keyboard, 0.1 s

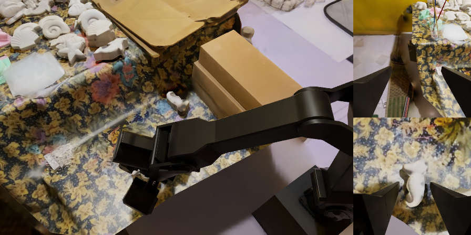R -67 593 205, -34 92 17, 43 0 90, 53. L -391 355 104, -41 67 61, 84 1 55, 86. Camera 617, 0 85 52, 100 0 0

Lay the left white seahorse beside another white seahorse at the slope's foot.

R> f1
